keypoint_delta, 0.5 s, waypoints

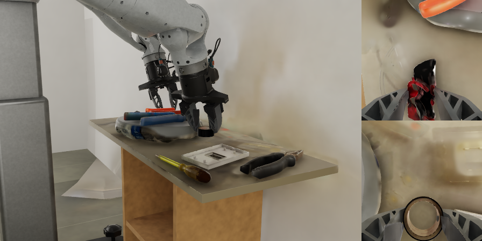R 58 204 896, 23 94 26, 77 -1 -64, 39. L -41 215 1241, 26 94 -24, -94 18 -29, 28. Camera 247, 0 20 98, 100 0 0

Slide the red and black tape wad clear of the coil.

R460524471521499479463501533 L458500522509495499459505473
